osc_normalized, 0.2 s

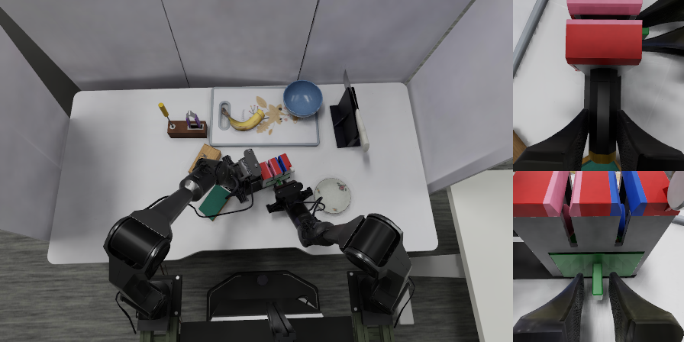R 310 -57 30, 75 30 -59, 37 -93 0, 22. L 316 57 72, 13 -32 -94, -93 -37 0, 25. Camera 59 30 998, 30 -1 -95, -2 -100 0

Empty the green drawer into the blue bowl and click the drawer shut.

[0.004, -0.002, -0.003, 0.000, 0.000, 0.000, 0.62, 0.000, 0.000, 0.000, 0.000, 0.000, 0.000, 1.00]
